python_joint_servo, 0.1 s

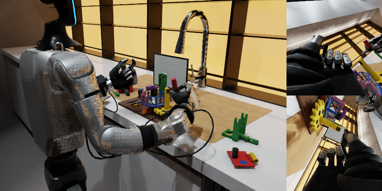R joints -11 -25 -13 17 14 -26 35, 334 -161 136, 18 98 6, -94 19 -28, 18, tips -5 -79 141, -4 -113 142, 3 -82 91, 19 -84 92, 32 -91 85. L joints -24 32 -65 -19 -60 -50 29, 278 9 220, 16 -31 94, 97 -13 -21, 16, tips -2 87 136, -1 118 138, 6 89 85, 19 95 84, 32 100 78. Camera -221 -670 378, 60 73 -33, 77 -64 0
right.servo_j([-0.185, -0.435, -0.220, 0.291, 0.252, -0.445, 0.606])
right.gripper.move(0.018)
right.move_thumb(-0.005, -0.079, 0.141)
right.move_index(-0.004, -0.113, 0.142)
right.move_middle(0.003, -0.082, 0.091)
right.move_ring(0.019, -0.084, 0.092)
right.move_little(0.032, -0.091, 0.085)
left.servo_j([-0.424, 0.554, -1.135, -0.331, -1.050, -0.866, 0.514])
left.gripper.move(0.016)
left.move_thumb(-0.002, 0.087, 0.136)
left.move_index(-0.001, 0.118, 0.138)
left.move_middle(0.006, 0.089, 0.085)
left.move_ring(0.019, 0.095, 0.084)
left.move_little(0.032, 0.100, 0.078)

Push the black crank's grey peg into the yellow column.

right.servo_j([-0.156, -0.486, -0.216, 0.206, 0.271, -0.254, 0.599])
right.gripper.move(0.000)
left.gripper.move(0.020)
left.move_thumb(-0.001, 0.087, 0.136)
